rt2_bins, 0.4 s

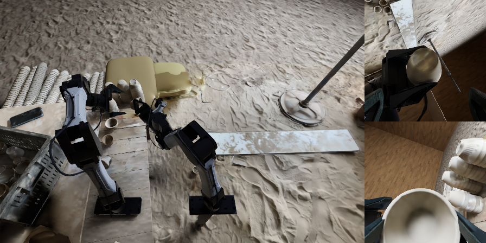R 420 137 703, 77 63 11, 28 -18 -94, 67. L 394 200 744, 34 -76 -55, 89 7 45, 97. Camera -187 -48 1427, 57 -3 -82, -2 -100 2

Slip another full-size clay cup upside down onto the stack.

0 128 127 128 128 128 126 90 141 98 111 130 126 129 2
